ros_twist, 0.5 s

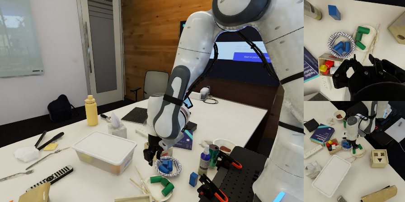R 456 84 120, 2 1 -100, 2 100 1, 56. Camera 92 549 642, 61 -72 -34, -76 -65 3

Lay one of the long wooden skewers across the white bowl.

twist: {linear: {x: 0.038, y: 0.089, z: -0.032}, angular: {x: 0.00, y: -0.01, z: 0.00}}
gripper: {position: 0.056}
